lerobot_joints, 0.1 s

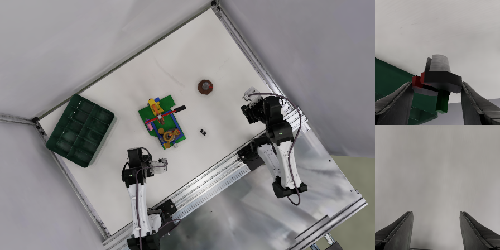R joints -19 46 58 -63 -16 -19, 189 -334 220, 66 6 -75, 10 -100 1, 49. L joints -24 85 71 -71 -2 92, 266 232 154, 11 -2 -99, -89 44 -11, 46. Camera 205 -15 1425, 6 -4 -100, -56 -83 0
{"right_j1.pos": -19.3, "right_j2.pos": 46.2, "right_j3.pos": 57.6, "right_j4.pos": -62.8, "right_j5.pos": -16.4, "right_j6.pos": -19.5, "right_grip.pos": 58, "left_j1.pos": -24.0, "left_j2.pos": 84.7, "left_j3.pos": 70.9, "left_j4.pos": -70.9, "left_j5.pos": -2.0, "left_j6.pos": 92.4, "left_grip.pos": 54}

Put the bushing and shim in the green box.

{"right_j1.pos": -19.3, "right_j2.pos": 46.2, "right_j3.pos": 57.6, "right_j4.pos": -62.8, "right_j5.pos": -16.4, "right_j6.pos": -19.5, "right_grip.pos": 58, "left_j1.pos": -16.3, "left_j2.pos": 81.7, "left_j3.pos": 68.1, "left_j4.pos": -67.7, "left_j5.pos": -0.7, "left_j6.pos": 93.1, "left_grip.pos": 0}
